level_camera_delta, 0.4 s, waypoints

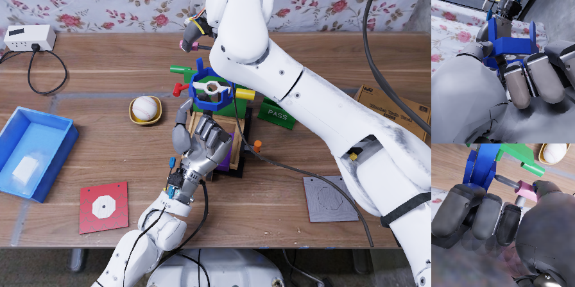R -64 555 532, -31 95 -9, -31 -19 -93, 15, tips -43 -148 232, -42 -173 232, -19 -143 134, -1 -140 129, 18 -149 122. L -49 558 396, -11 -90 42, 89 10 45, 2, tips -51 159 219, -52 169 221, -29 149 127, -8 150 123, 8 157 114. Camera 863, -1 89 46, 100 1 0

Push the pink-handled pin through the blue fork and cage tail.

R503500500504500499485t500500500i500500500 L500501500500500500498t500500500i500500500
